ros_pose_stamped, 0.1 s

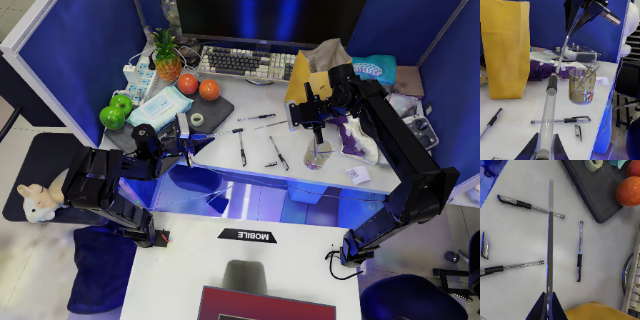R 336 -105 218, 20 62 -75, 83 31 47, 2. L 276 136 178, 34 -94 0, -94 -34 2, 8. Camera -176 14 894, 47 3 -88, 9 -100 1
right_pose: {position: {x: 0.3360, y: -0.1048, z: 0.2176}, orientation: {x: -0.480, y: -0.804, z: -0.341, w: 0.078}}
right_gripper: {position: 0.0016}
left_pose: {position: {x: 0.2757, y: 0.1360, z: 0.1780}, orientation: {x: 0.581, y: -0.402, z: 0.576, w: 0.412}}
left_gripper: {position: 0.0081}

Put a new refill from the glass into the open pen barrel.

right_pose: {position: {x: 0.3340, y: -0.0948, z: 0.2201}, orientation: {x: -0.483, y: -0.796, z: -0.355, w: 0.085}}
right_gripper: {position: 0.0000}
left_pose: {position: {x: 0.2759, y: 0.1361, z: 0.1782}, orientation: {x: 0.581, y: -0.402, z: 0.576, w: 0.411}}
left_gripper: {position: 0.0000}
